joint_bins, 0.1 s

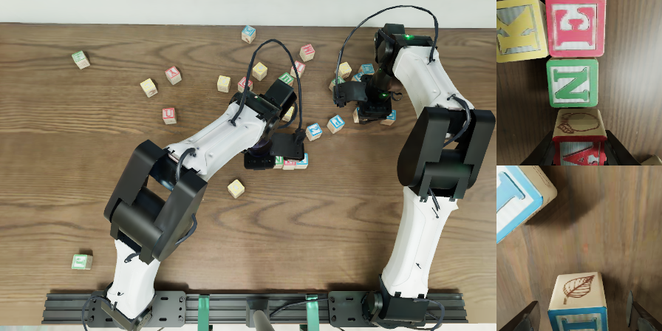R joints -4 140 117 -67 0 -90, 471 -279 29, 0 0 -100, 100 -5 0, 54. L joints -36 123 91 -53 6 54, 335 -15 44, 2 -13 -99, -100 1 -2, 29. Camera 62 34 787, 32 -2 -95, 0 -100 2

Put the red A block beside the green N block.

128 128 128 128 128 128 137 127 129 128 129 128 127 48
